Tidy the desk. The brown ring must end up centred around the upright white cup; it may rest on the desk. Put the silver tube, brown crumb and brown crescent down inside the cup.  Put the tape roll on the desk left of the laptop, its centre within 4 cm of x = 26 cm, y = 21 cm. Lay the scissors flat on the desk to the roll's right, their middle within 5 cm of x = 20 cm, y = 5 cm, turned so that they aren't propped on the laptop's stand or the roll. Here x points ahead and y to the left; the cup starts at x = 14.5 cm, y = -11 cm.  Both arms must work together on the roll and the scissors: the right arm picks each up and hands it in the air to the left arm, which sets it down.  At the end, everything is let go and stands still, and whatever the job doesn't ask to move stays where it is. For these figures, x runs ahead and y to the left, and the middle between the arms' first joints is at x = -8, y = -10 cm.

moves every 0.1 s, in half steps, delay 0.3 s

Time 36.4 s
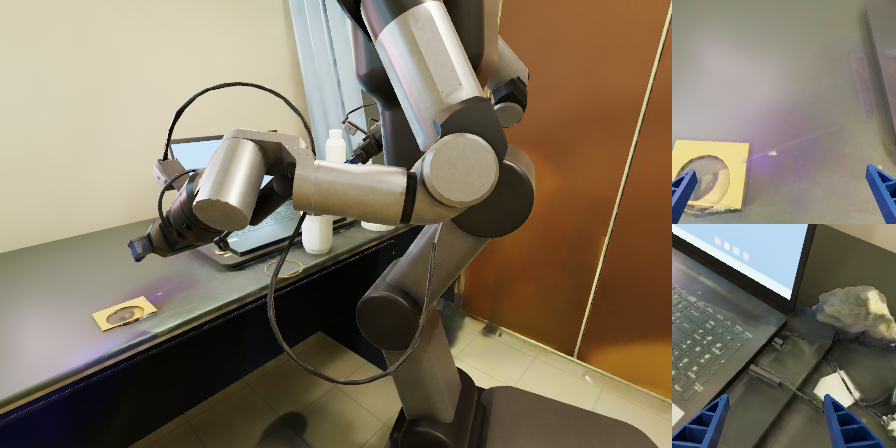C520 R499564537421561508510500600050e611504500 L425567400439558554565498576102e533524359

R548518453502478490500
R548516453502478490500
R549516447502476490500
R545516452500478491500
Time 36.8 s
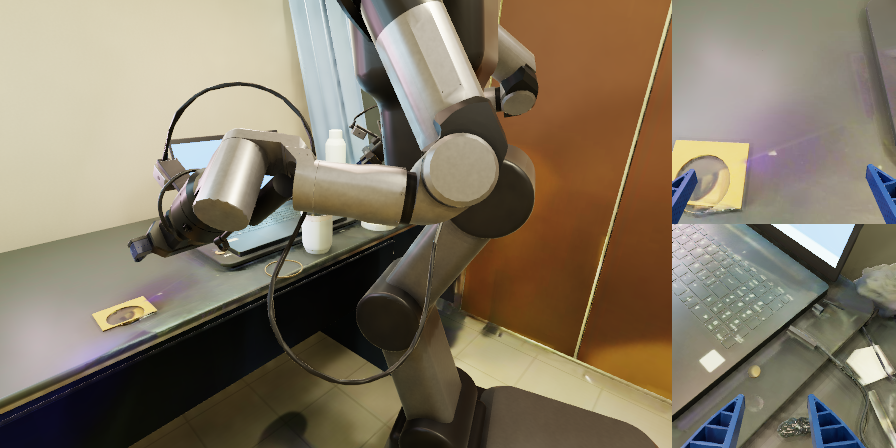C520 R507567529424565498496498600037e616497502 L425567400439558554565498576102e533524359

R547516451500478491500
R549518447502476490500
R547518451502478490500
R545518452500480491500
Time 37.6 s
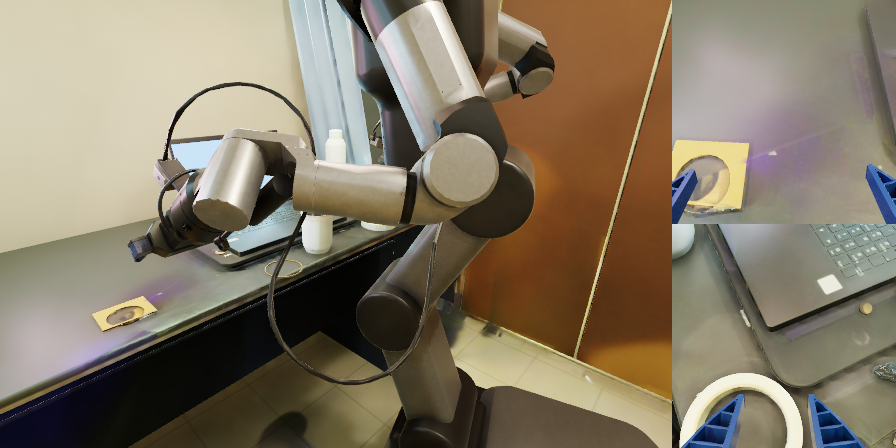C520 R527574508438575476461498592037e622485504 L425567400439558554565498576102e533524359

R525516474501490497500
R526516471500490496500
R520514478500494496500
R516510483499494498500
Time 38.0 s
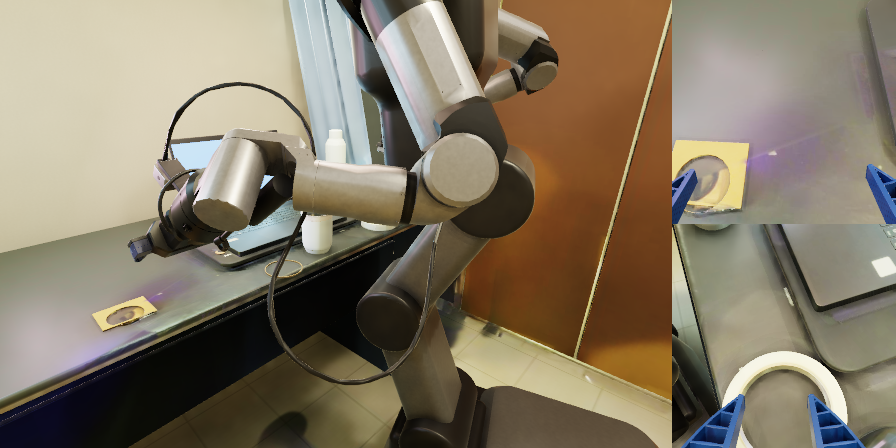C520 R531576503443577472455499589037e623483503 L425567400439558554565498576102e533524359

R513506486
R511506490499496498500
R509506491
R509506491501496497500
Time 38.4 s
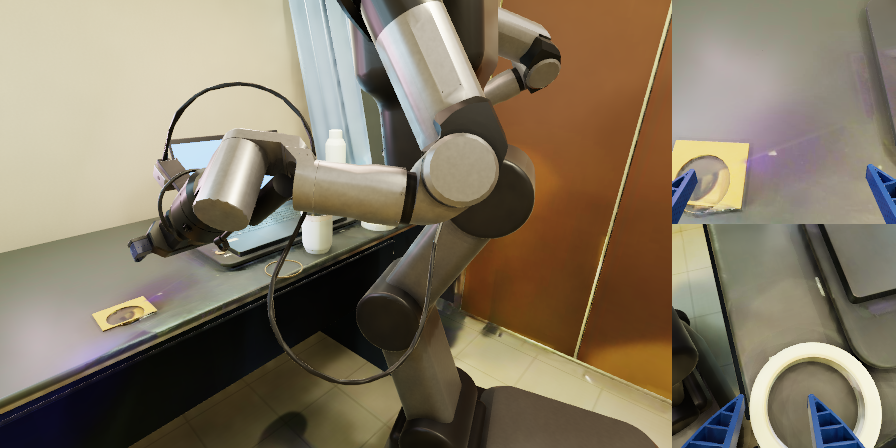C520 R535579499445578469450499587037e623483502 L425567400439558554565498576102e533524359

R509506491
R508504489
R507504492500498500500
R504504495
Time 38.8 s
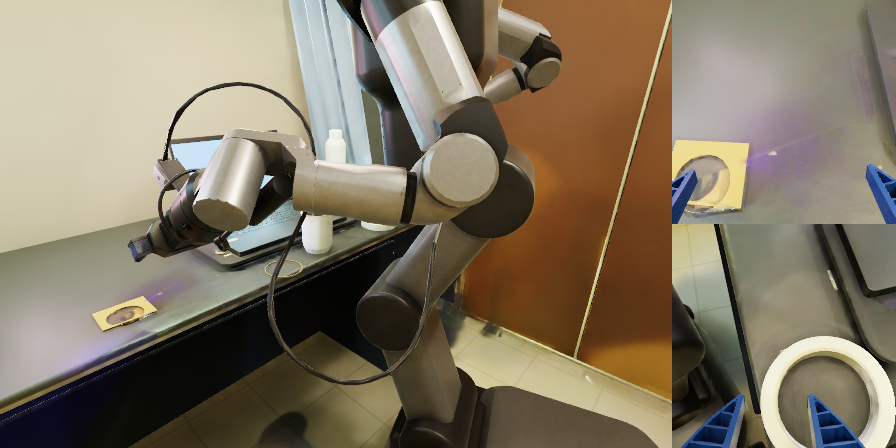C520 R537580498447579468448500586037e623482502 L425567400439558554565498576102e533524359

hold
hold
hold
hold
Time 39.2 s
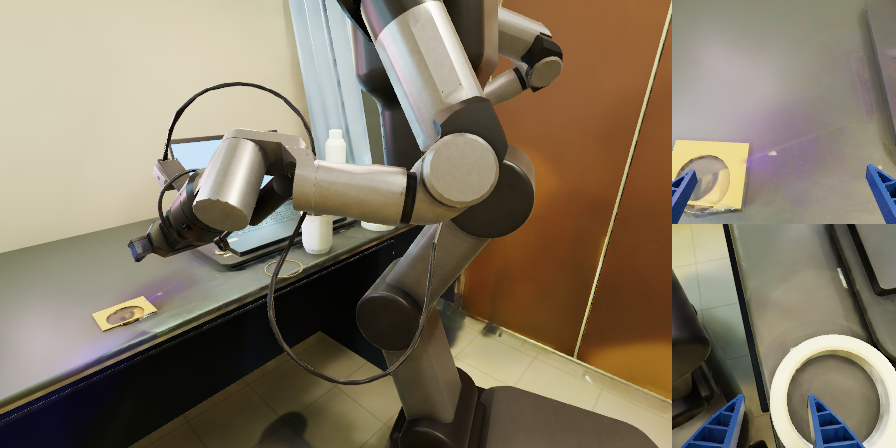C520 R538581496448579468447500585037e624482502 L425567400439558554565498576102e533524359

R495514498
R491528496
R489532497
R490528498
R494524501
R494518501
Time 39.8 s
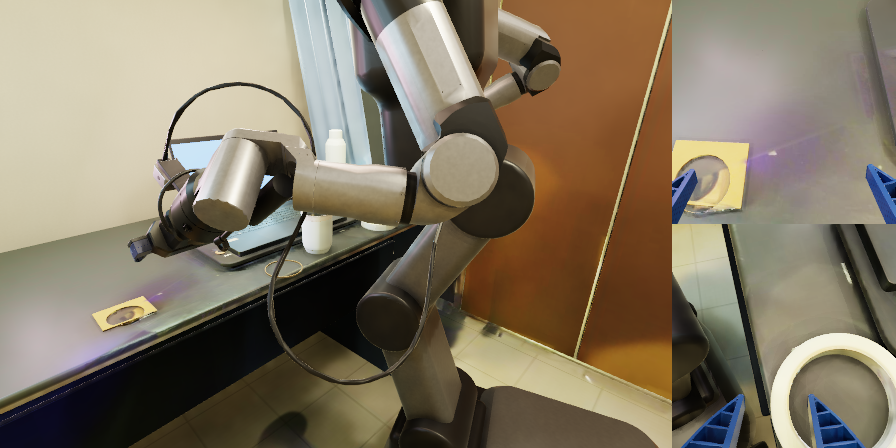C520 R537584496448579468447500585037e623485501 L425567400439558554565498576102e533524359

R496514500
R496512500
R497508499
R498508501
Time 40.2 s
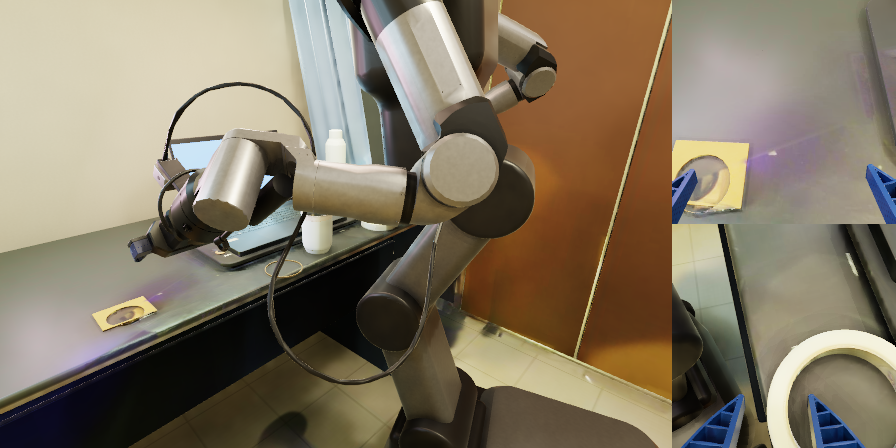C520 R536589496448579467447500585037e621489501 L425567400439558554565498576102e533524359

R498510501
R496512502
R496508500
hold
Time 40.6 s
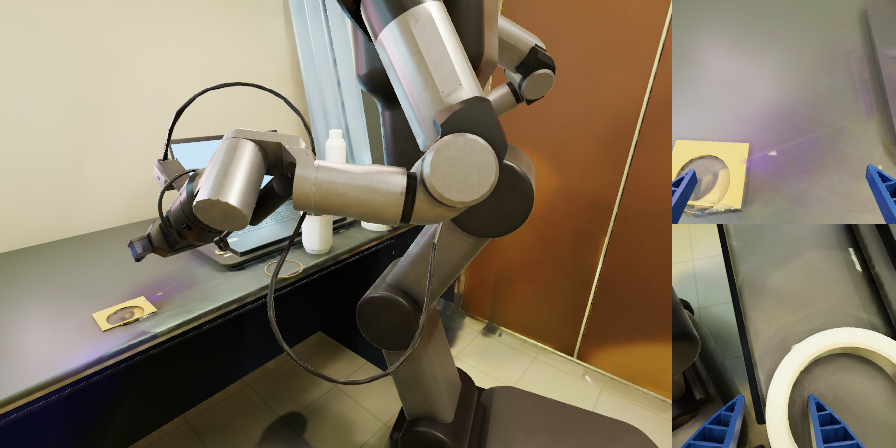C520 R536591495448579468447500585037e620490501 L425567400439558554565498576102e533524359

hold
hold
hold
hold
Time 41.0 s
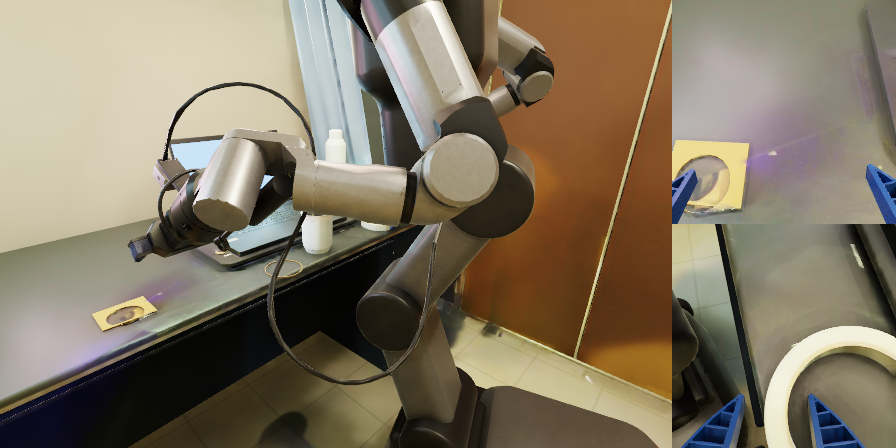C520 R536592495448579468447500585037e620491501 L425567400439558554565498576102e533524359

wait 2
R500500500500500500462 L500500500500500500460
R500500500500500500462 L500500500500500500460
R500500500500500500477 L500500500500500500460
R502500499500500500488 L500500500500500500470
R502500499500500500488 L500500500500500500483
R500500500500500500488 L500500500500500500494
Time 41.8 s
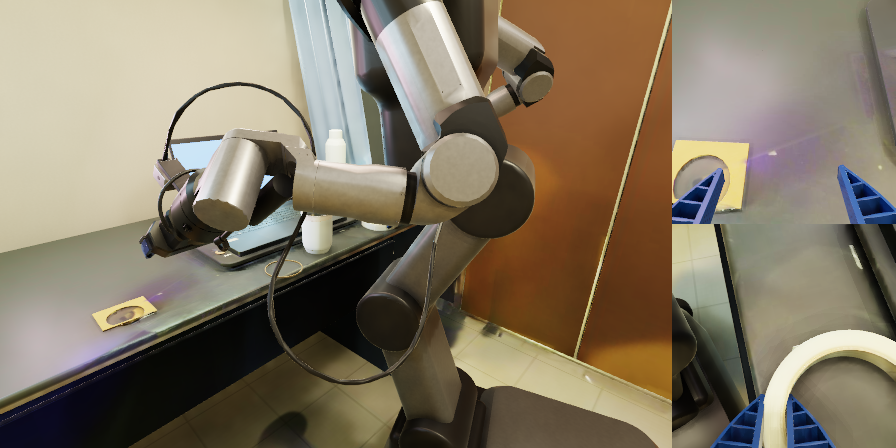C520 R536592495447579468447500585012e620491501 L425567400439558554565498576062e533524359

hold
hold
hold
R502490499 L501498506498504501500
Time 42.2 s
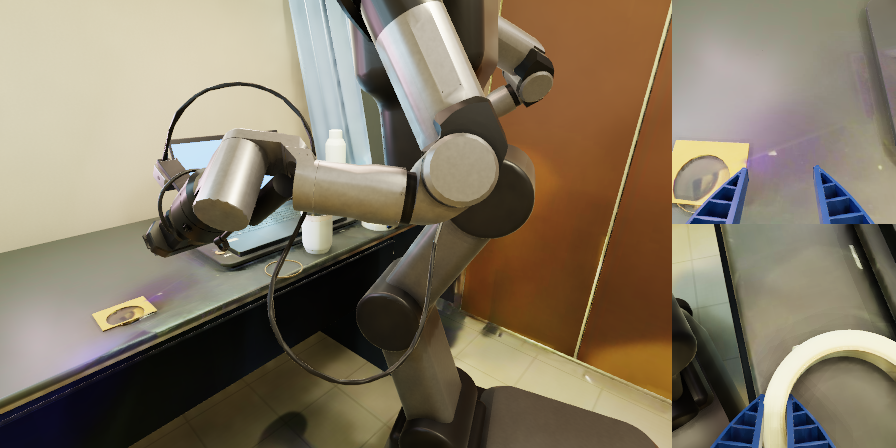C520 R536592495447579468447500585012e620491501 L425567400439558554565498576039e533524358

R504478498 L505496513499508503500
R496460497500498500490 L508492529496516505500e486484455
R490450494503496501490 L511490539494524505500e478480444
R469446491505492504490 L516488548493530508500
R453450488505490504490 L515486551493530508500
R461466493505492504490 L510490537496520505500
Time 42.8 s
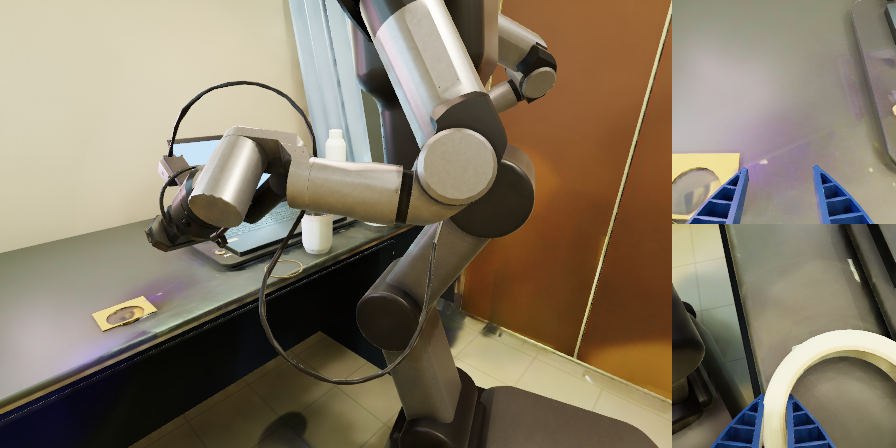C520 R535585494448579468447499585012e621489502 L427565405444558559573502568039e531523354

R452474493503490505490 L508490532496518505500e476492479
R440478493505488504490 L511488539495524507500e470492477
R432476490506488508490 L509486540497524506500
R432476486505488509490 L511488539497522506500
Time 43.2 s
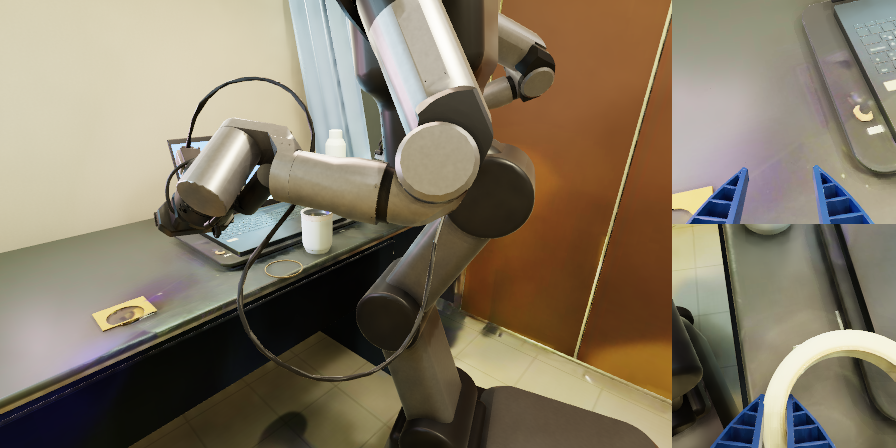C520 R527579492448579466442497581012e619490504 L429563413452559565583507555039e525521349

R432476486504486507490 L511488539495524507500
R433476487504488507490 L511490539494522505500
R431476488505488509490 L509488540495522507500
R429476485506486508490 L512488541495526507500
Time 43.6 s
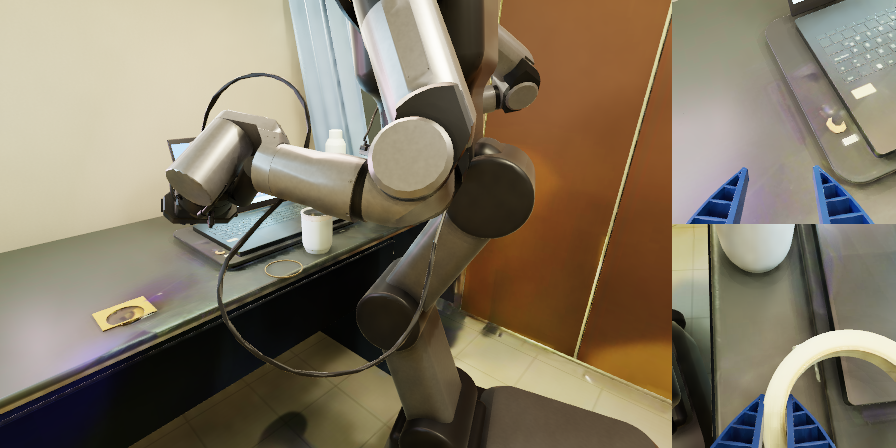C520 R514575490448578465435491576012e612498508 L431561422461558571591513539039e519521346

R433478487505488506490 L510488537496524505500
R433478483504488507490 L509488538494522505500
R431480484505486509490 L510488542495524507500
R437480483504488507490 L511488539495522507500
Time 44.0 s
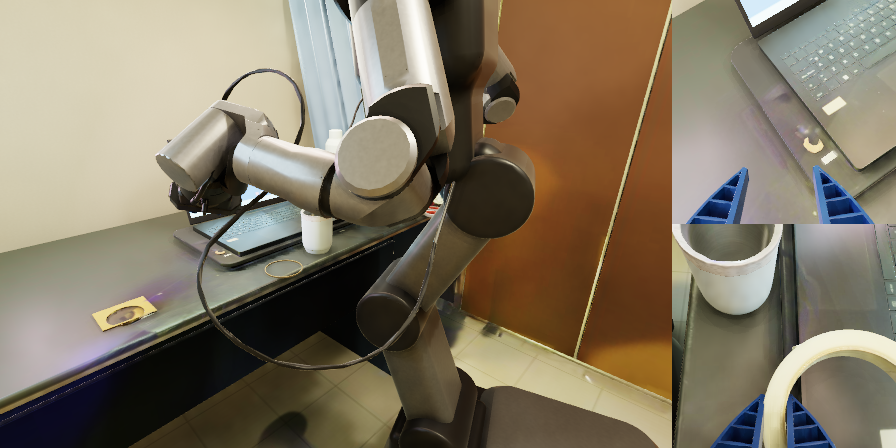C520 R500570488448577463430486569012e602506513 L434558430470560574595519523039e512521346

R441484477505488506490 L511488539495522507500
R439486464505486506490 L513488543495526507500
R446488465504488507490 L510490537496522505500
R452492459504490507490 L509490536496522505500
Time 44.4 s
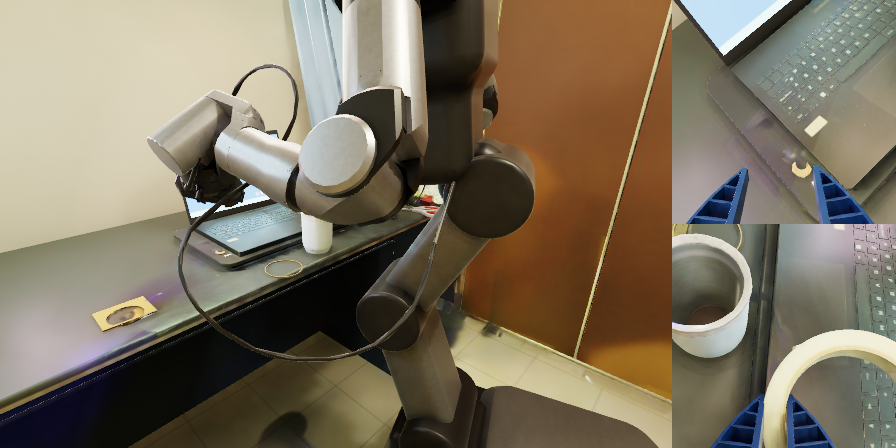C520 R489568485448576461425481563012e591512516 L436556437478561576597523509039e504521347

R454496450505488504490 L511488539495524507500
R455494447505488504490 L509488538495522507500
R454494450505488506490 L510488537495524507500
R457496448503488505490 L510488537495524507500
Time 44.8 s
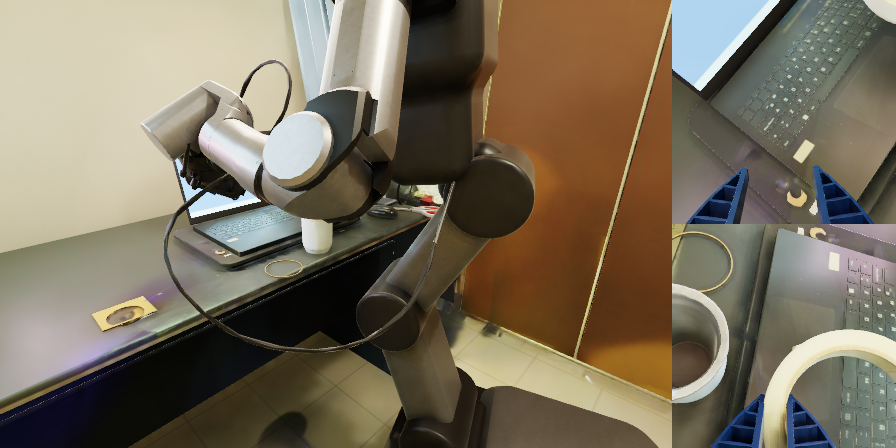C520 R479566477448575460421475556012e580517515 L438554445489563577596527491039e495520349

R461496450503490505490 L508488534497520506500
R475498470502494504490 L505494522497512504500
R482498473501494502490e471500506 L505496518496510502500
R479500477504494503490e470498507 L505496518497512504500e466484504
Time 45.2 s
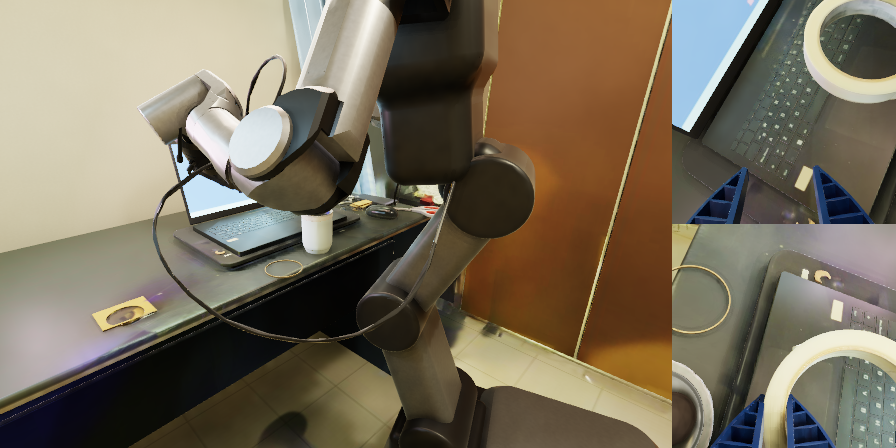C520 R468566466448575458418470548012e568521512 L440551453499566575591532473039e486519354

R480498479504494503490 L505494518497512504500e466480500
R484498481501496502490 L502498512496510502500
R487498484 L504496512498508501500
R490498489501496502490 L502498508499504503500
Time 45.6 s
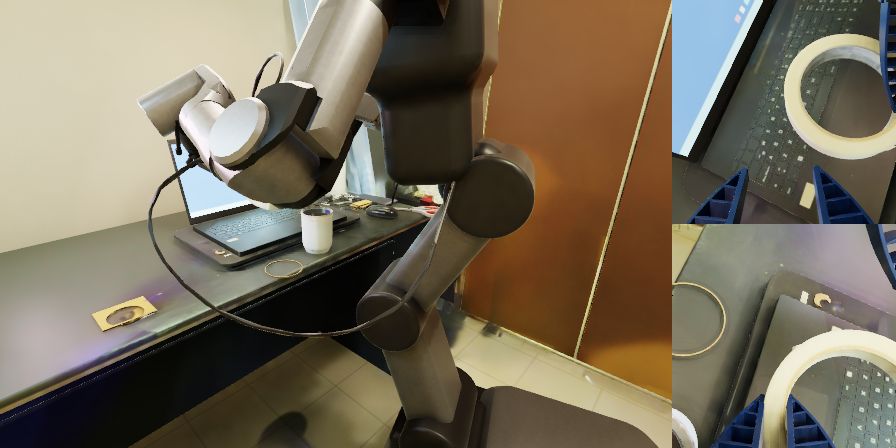C520 R465565461449574457416468545012e562522512 L441551457503567574588533466039e481517356

R493498490 L501498506499504503500
R494500492 L503498505e483488498
R493498490 L504498507498504501500e482486496
R492498493501498502490e487496509 L503500505
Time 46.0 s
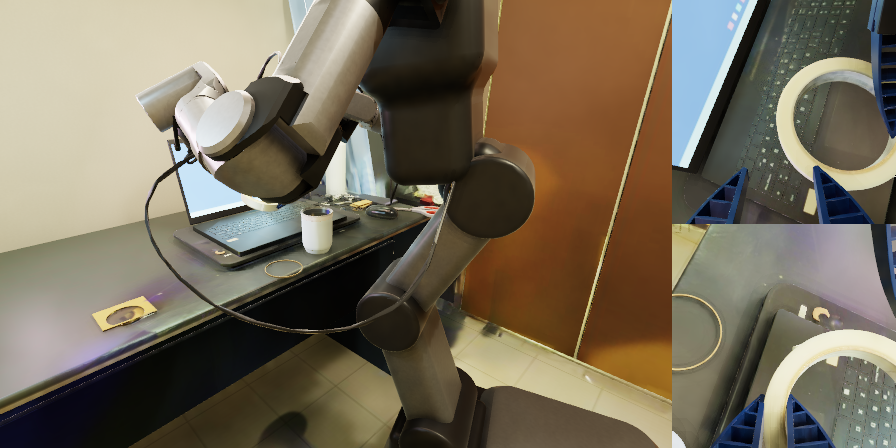C520 R463565459449574457416467543012e560522511 L442550458505568573586534462039e478516357

R494498492e486494512 L501498506498504501500
R496500497
hold
hold
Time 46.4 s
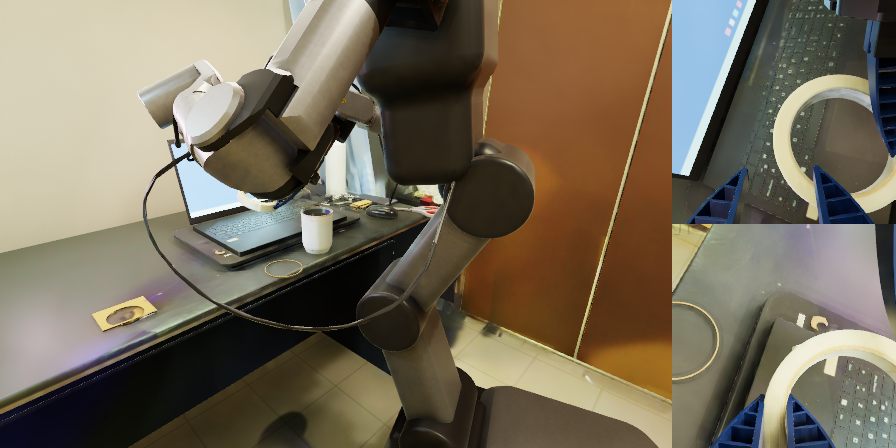C520 R461565457449574456416466542012e558522511 L442550460507568573585534460039e475514357

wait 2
L501510511
L502518521
L505520527
L503518523
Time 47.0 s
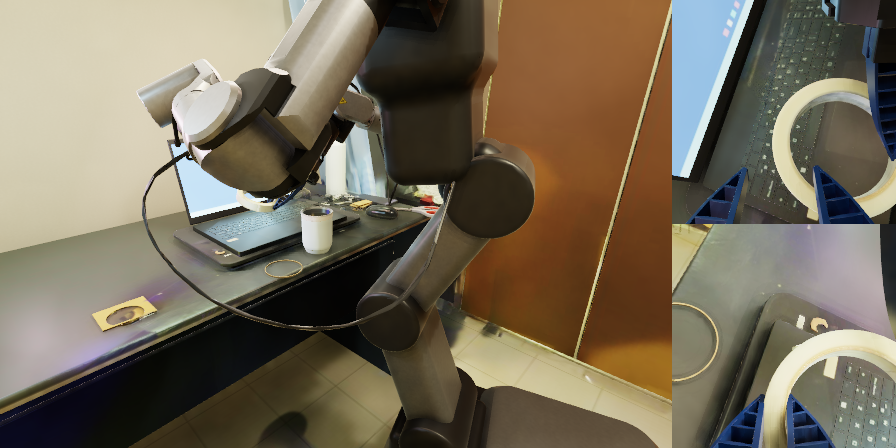C520 R461565457449574456416466542012e557522512 L442551460507569572585534459039e475514358

L503514519
L502510517
L503508514
L502506512
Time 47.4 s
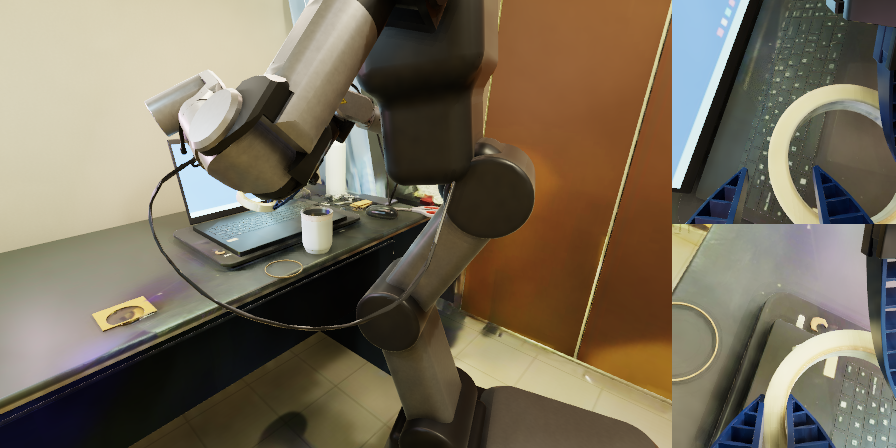C520 R461565457449574456416466542012e557522512 L443555465507569572585534459039e475516361

L502504508
L499504507
L500504509
L501506511
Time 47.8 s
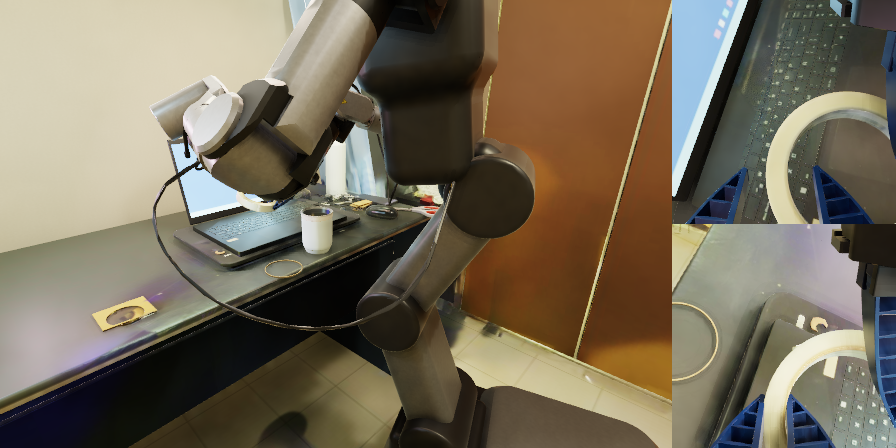C520 R461565457449574456416466542012e557522512 L443556466507569572585534459039e475516363

L500504509
L500502504
L500500504
hold
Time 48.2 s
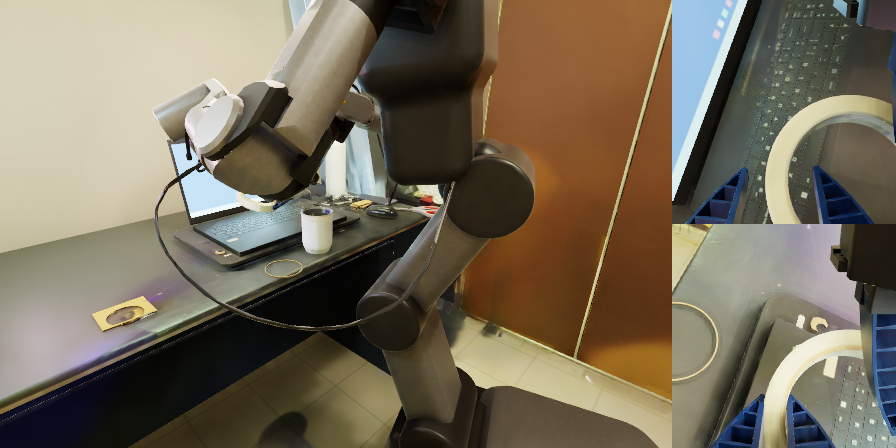C520 R461565457449574456416466542012e557522512 L443557468507569572585534459039e475517364

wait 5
L500498500500500500462
L500498500500500500462
L500500500500500500477
L500500500500500500487
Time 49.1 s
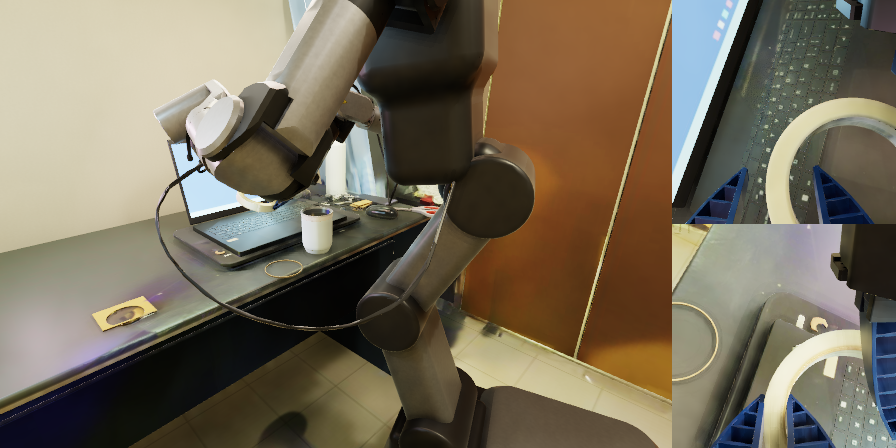C520 R461565457449574456416466542012e557522512 L443557468507569572585534459031e475517364

L500500500500500500487
L500500500500500500487
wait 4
R500500500500500500520 L500498500
R500500500500500500520
R507492505500500500515 L499500498
R514482511
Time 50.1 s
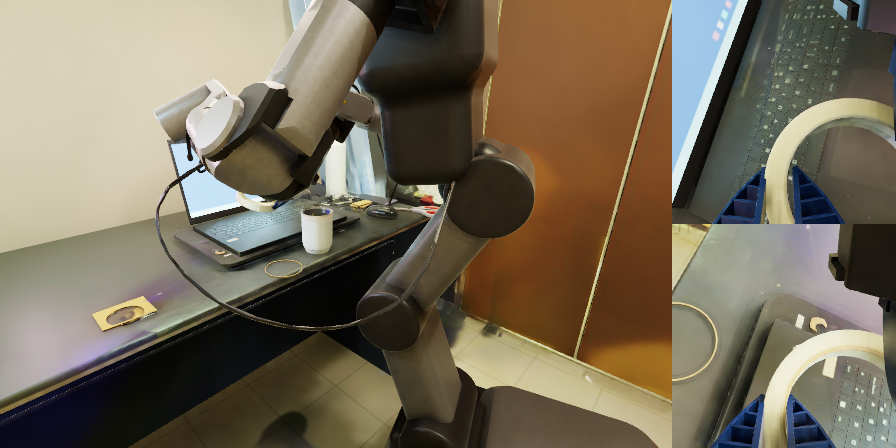C520 R461565457449574456416466542016e557522512 L444557468507569572585534459015e475517364

R525470527 L499498498
R536462540500504500500 L498496496
R524474533 L498498496
R527488535498508501500e538480530 L496498493
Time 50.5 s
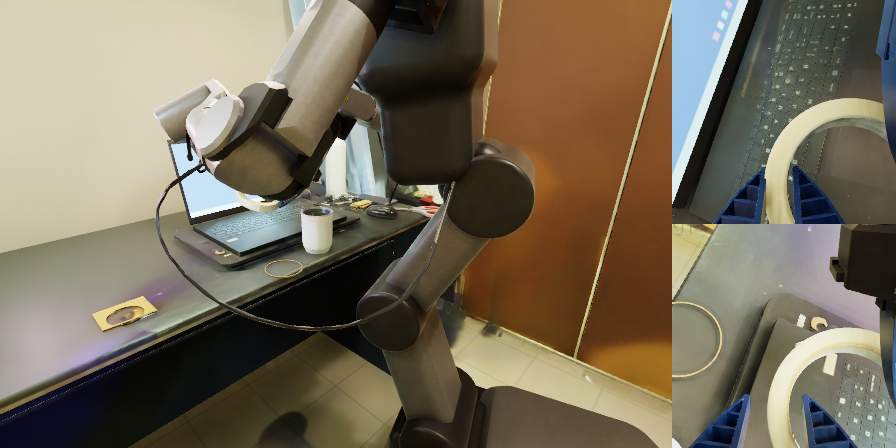C520 R463562458449574456415466541031e559521514 L444557468507569572585534459015e475517364

R537492551496514500500e560474534 L496500488500498500490
R540496556497514499500 L496500488
R537502555496516500500 L494504483499496498490
R539510559495518498500 L488504477500492496490
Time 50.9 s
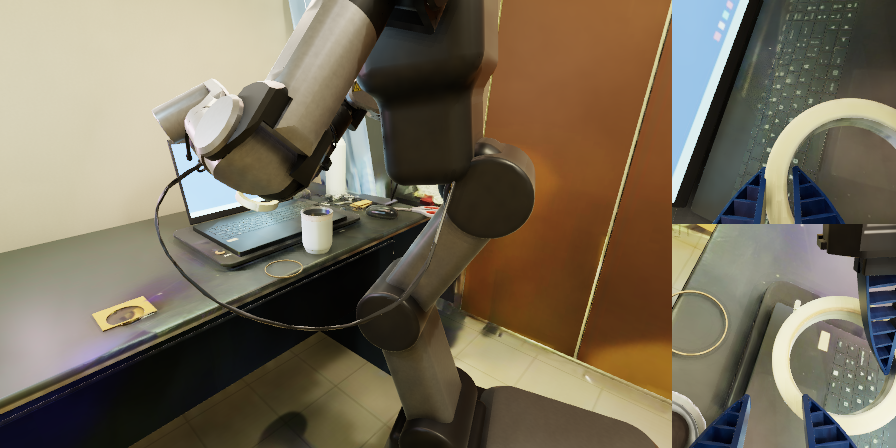C520 R471557467446573458418467547031e568517519 L443557467507569572585534459015e475517363

R544518563495520498500 L488508472500492496490
R526512538497512499500 L493504481
R529512539497512499500 L488508477498492496490
R534510552494518501500 L483510466499488494490
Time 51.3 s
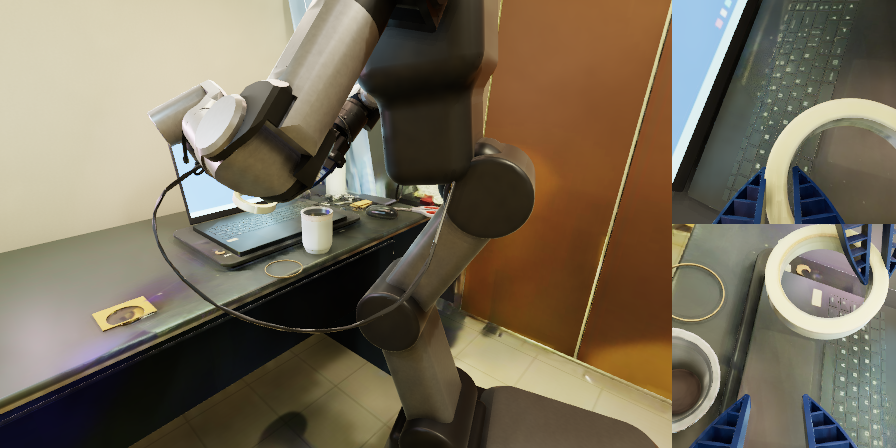C520 R477558477442571461423468556031e580512522 L442558464506569572587532462015e476517361

R545518565495522498500 L481514458499488494490
R529514539499512498500 L488510472500492496490
R531514538497512499500 L486512469500492496490
R537512551494518501500 L479514459499488494490
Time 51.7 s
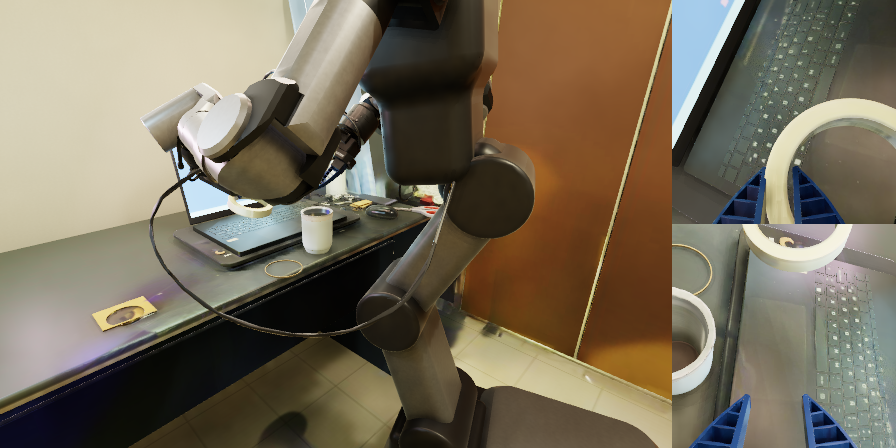C520 R483560486437570465430471565031e592507522 L439560459504569572590529467015e478517358

R549520565495522496500 L474520450498484492490
R553520556496520497500 L477518451498486492490
R560518550496520500500 L479520450498486492490
R564520546494520497500 L477518451499486494490
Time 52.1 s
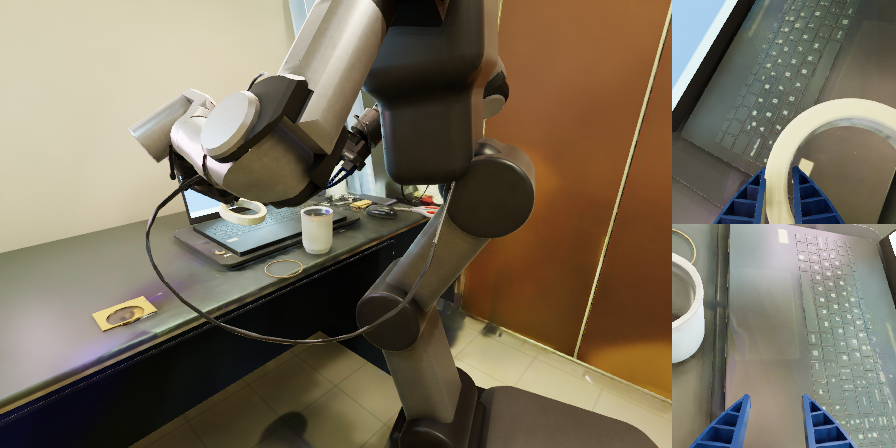C520 R491562496433568470439474575031e603499520 L435563451501569572594525475015e481516354

R567520542494520497500 L477518451498486492490
R568518537495520498500 L477518451498484492490
R574520534495520498500 L478518453499484494490
R547514521498512496500 L487512471500492496490
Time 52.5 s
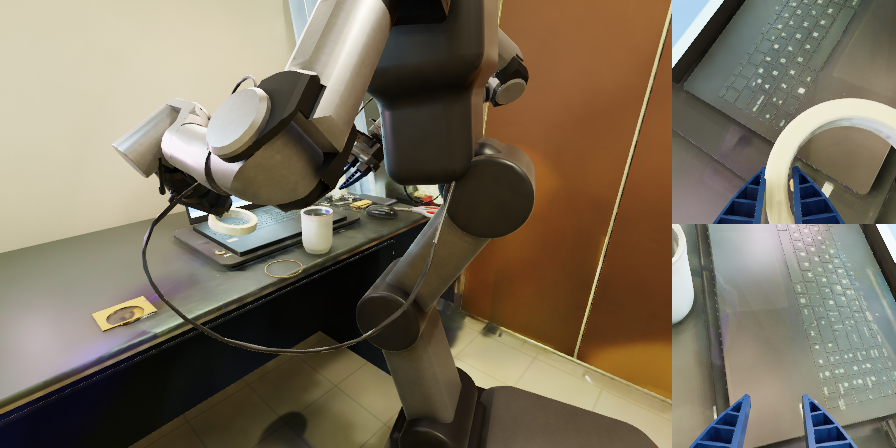C520 R502565504429566476450477584031e613489517 L431567441498570572597519484014e483515350

R549516520497512495500 L486510469500492496490
R555510528496516500500 L480514461499488494490
R575520531494518497500 L476520449498486492490
R553520515497512495500 L486510469500490496490
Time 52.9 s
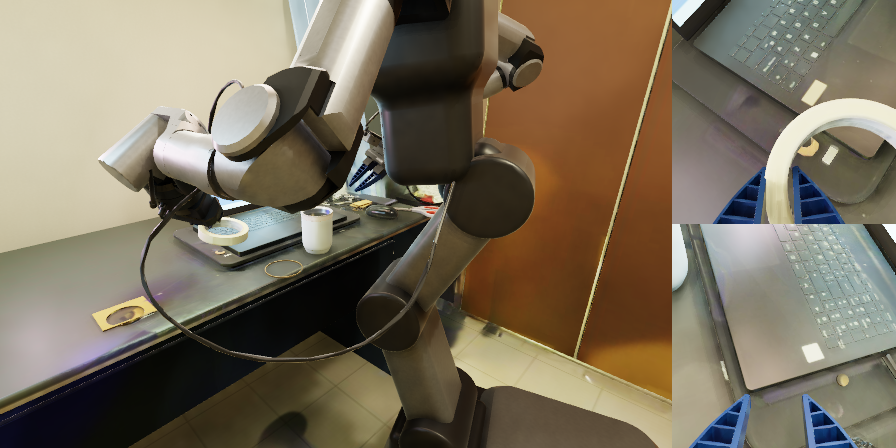C520 R512567509427566481459480589031e618481516 L428569435495570571598516491014e485515348

R546512524497514499500 L486510469498490496490
R558512529496516500500 L482514460499488494490
R569516538495524498500 L477518451498486492490
R542510525497516499500 L484510470498492496490
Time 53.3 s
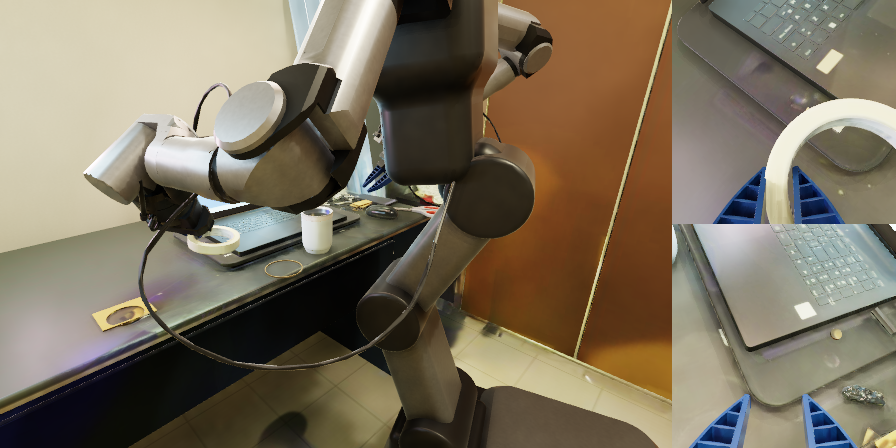C520 R522569513426566486467483593031e621474513 L425572428493571570599512498014e486514346

R544510524497514499500 L486512473500492496490
R558510529496516500500 L483518464499488494490
R572516535495522498500 L480522456499486494490
R544510524497514499500 L488512472500492496490
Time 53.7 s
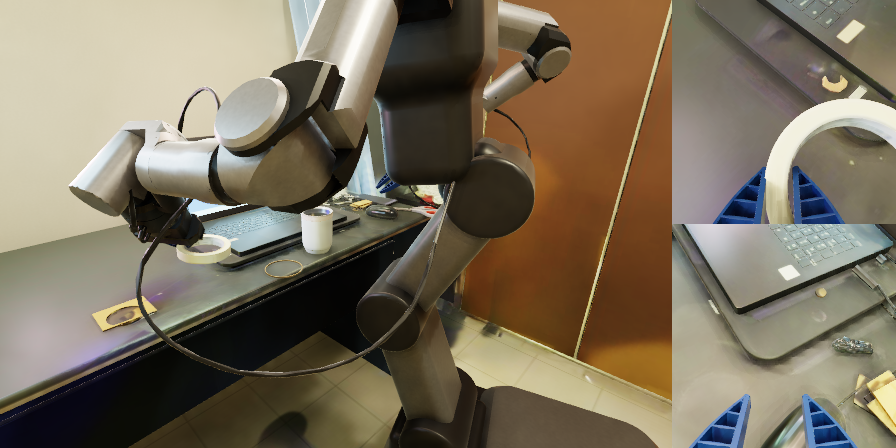C520 R532571518425565492478486597031e626477498 L421575421490572569600508506014e486513345

R543510523497512499500 L490518476500494496490
R557510527496516500500 L485524472500492496490e499508512
R571516533495520498500 L483530466499490494490
R545510522496514497500 L491516482501494497490
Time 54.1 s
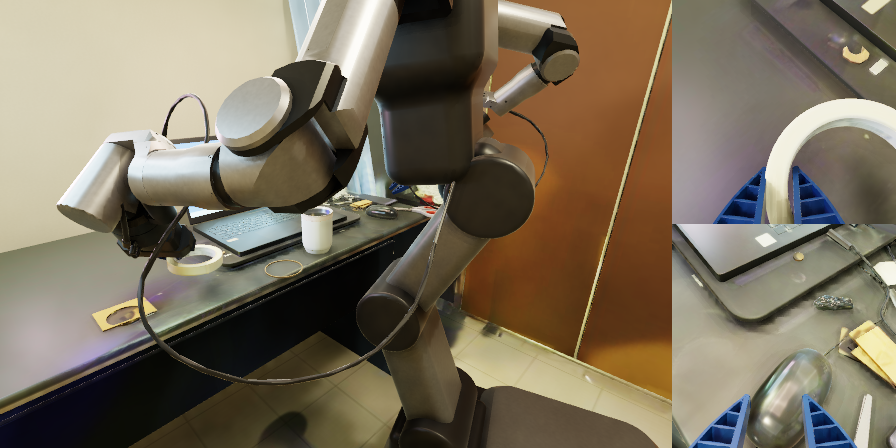C520 R543573522424565498488490599031e628478488 L418579414488572568599504513014e486513345

R545510522496514497500 L494514488501496497490
R558510526496516500500 L493524486501496497490
R567514530496518500500 L490526485499494498490
R543510523497512499500 L494514492
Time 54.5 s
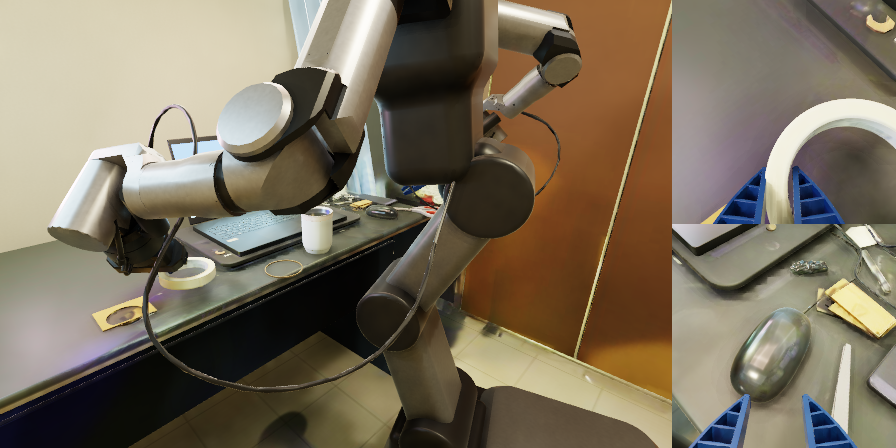C520 R553575527424565503499493600031e627480483 L416584409487573567598502517014e486514347

R534508518497510499500 L495510496
R534506518497510499500 L495512496
R536508517497510499500 L496510497
R528506515498508501500 L496506497502498499490
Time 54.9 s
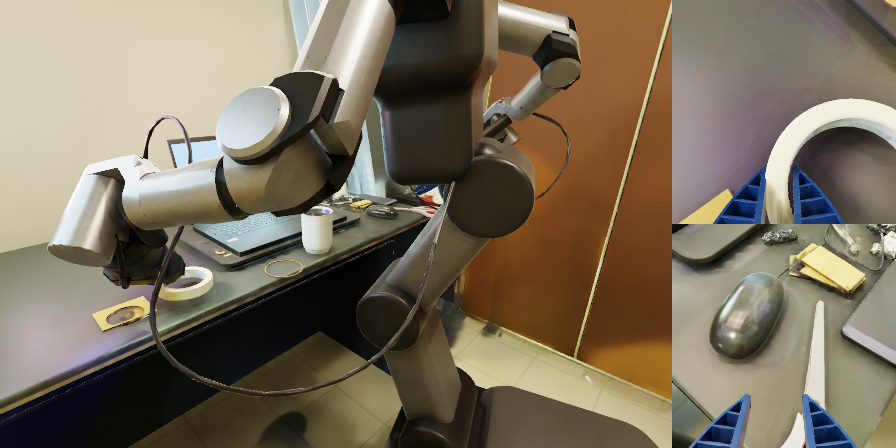C520 R563577532425565509509497600031e627481481 L415588407486573566598501520014e485515348

R522504511500508500500 L497504499
R518502509499506498500 L497504499
R515502508
R515502508500504500500 L498500501
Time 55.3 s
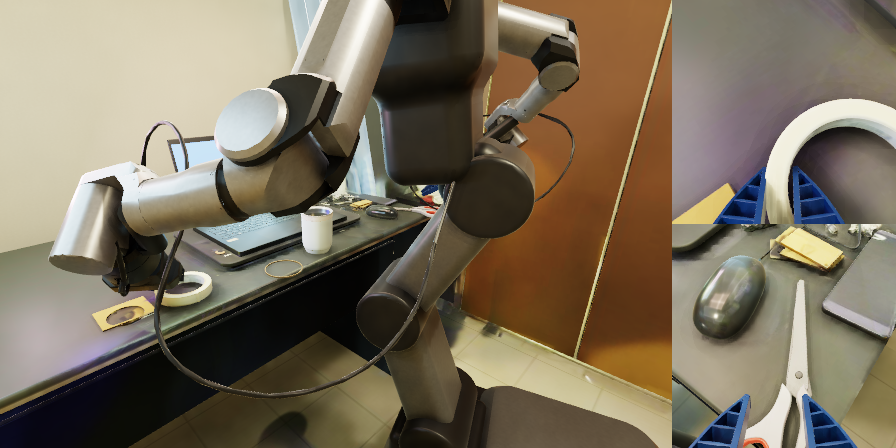C520 R569578534425565512515499599031e627482480 L414591406486573567598500520014e484515349

R513502507 L498500501
R512502505498504501500 L498502501
R510502506
R510502506 L500500500
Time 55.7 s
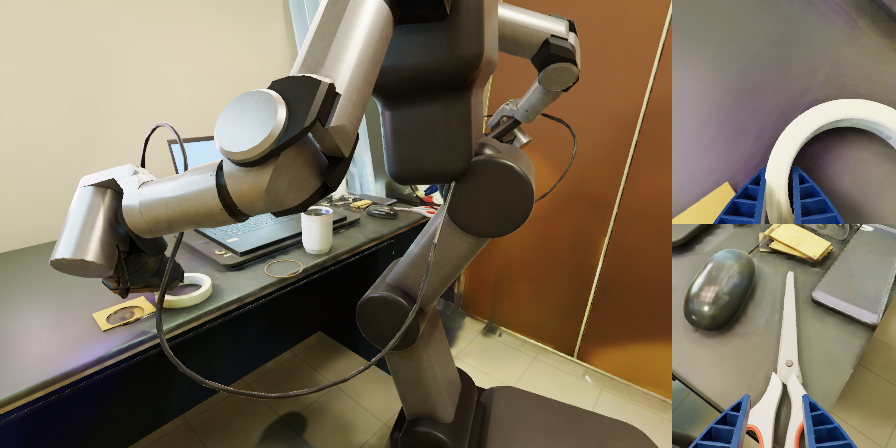C520 R572579536426565514518499598031e626483480 L414591406486573567598500520014e484516350

R507502505
R505500504
hold
hold
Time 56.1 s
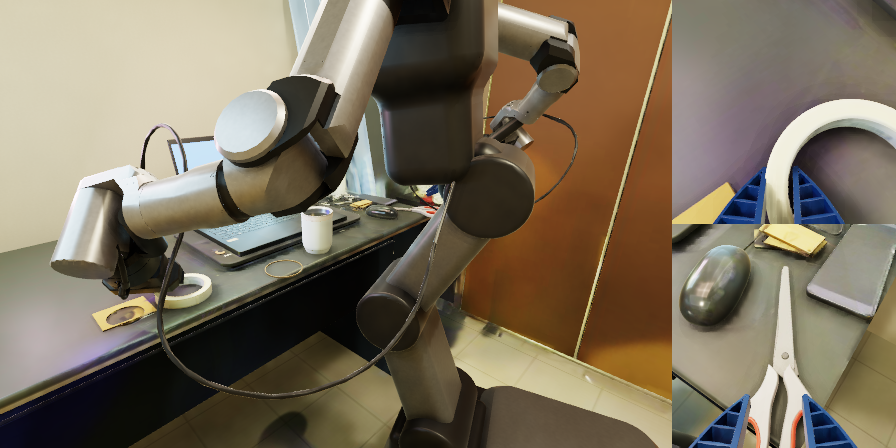C520 R573579536426565514519500598031e626483480 L414592406486573567598500520014e484516350

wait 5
L500500500499500498540
L500500500499500498540
L499488498500500500540
L501478493500500500540
L510464493497500499536
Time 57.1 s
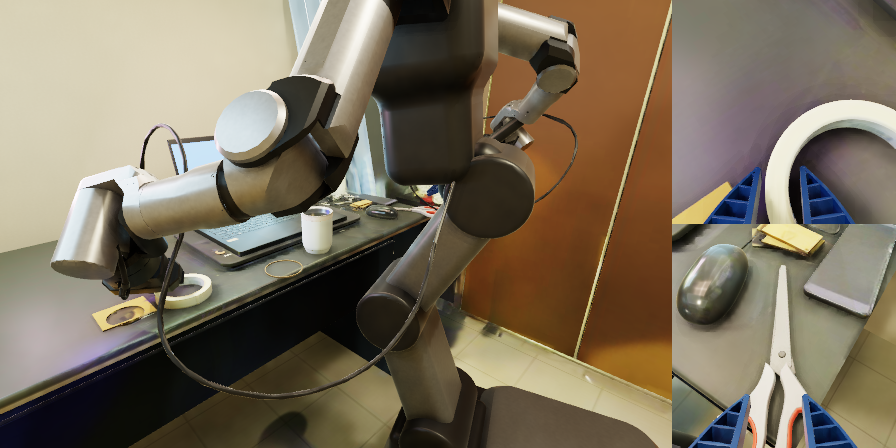C520 R574579537426565514519500598031e626484481 L414591406486573567598500521043e485515349

L521454496495500498521
L540460508491504500507
L557470518487506500500
L542486516490504498500
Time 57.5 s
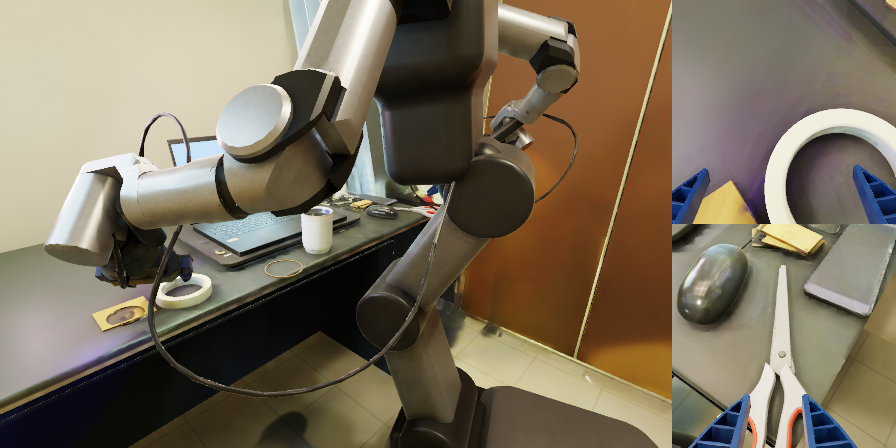C520 R574579537426565514519500598031e626484481 L415586406486574566598499522089e486514346

L541496519490504498500
L554502526486504498500
L564502532486506498500
L564502532485504497500
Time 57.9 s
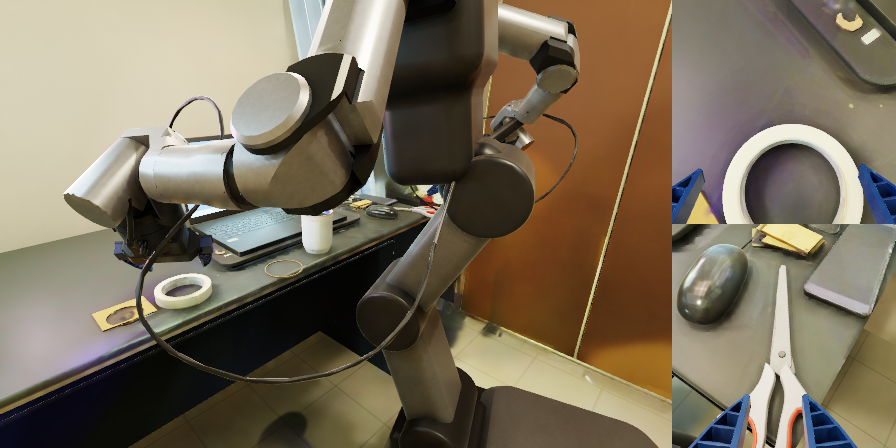C520 R574579537426565514519500598031e626484481 L425580409488579560598500520093e492513341

L565502534485504497500
L564500537486506498500
L564502537486506498500
L565502539487506497500
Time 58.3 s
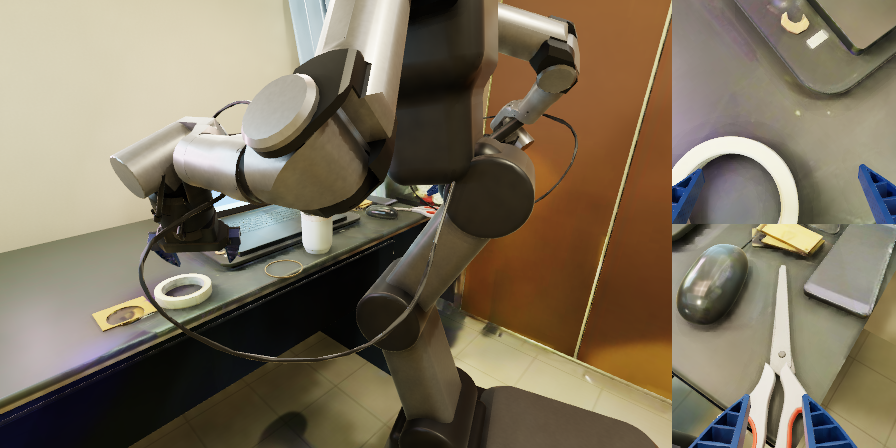C520 R574579537426565514519500598031e626484481 L436580415490585552598501518093e495513340

L562500538487504497500
L561502536486504498500
L561504536486506498500e476506519
L558504533487506497500e468500517
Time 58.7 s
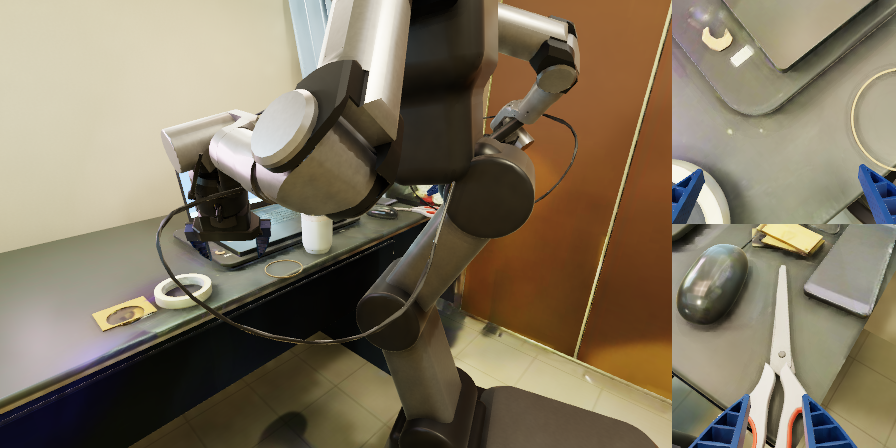C520 R574579537426565514519500598031e626484481 L449581422492590543599501516093e496516343

L534504518490506498500
L526506516493504499500
L526506516493502499500e474496511
L531506516493502499500e465490507
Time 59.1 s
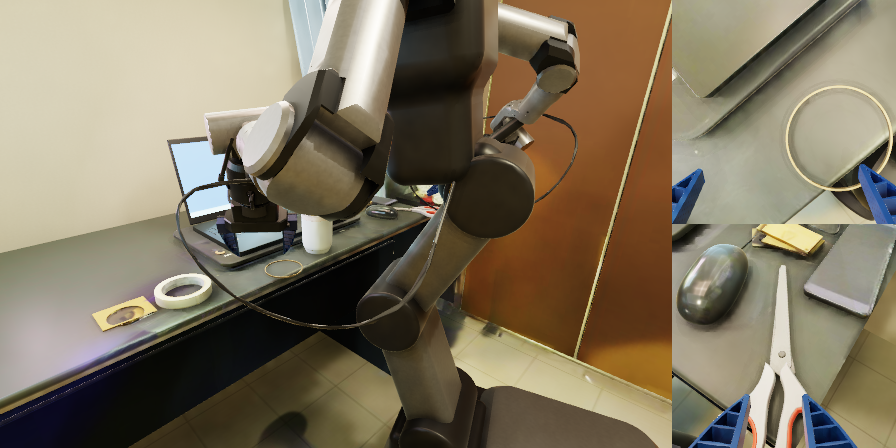C520 R574579537426565514519500598031e626484481 L461582429496594534599500512093e492518347

L521506510494504501500
L518504509495502498500
L513502507e471490506
L510504506496502500500e464482500
